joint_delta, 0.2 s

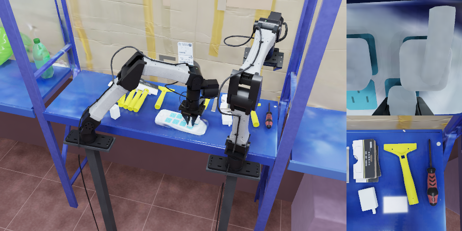R joints -13 77 98 -83 -6 -10, 277 -354 304, 48 -1 -88, -1 -100 0, 98. L joints -68 133 114 -73 -1 -60, 171 -100 42, 0 3 -100, -14 -99 -3, 19. Camera -869 -285 979, 74 19 -65, 24 -97 0

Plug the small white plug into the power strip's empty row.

L501509516488504502512
